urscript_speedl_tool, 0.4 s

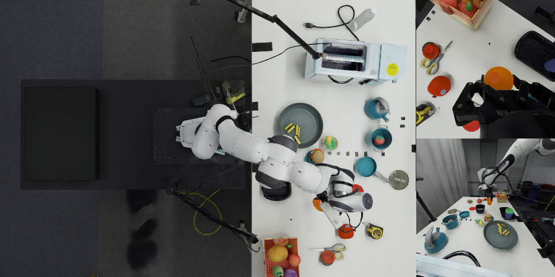R 616 1863 -314, -29 94 -20, -58 -1 82, 77. Camera 1992, 2 100 1, 100 -2 0

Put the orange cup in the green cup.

speedl(in_tool([0.009, 0.030, -0.010, -0.03, 0.01, 0.12]), a=5)
rq_move(148)
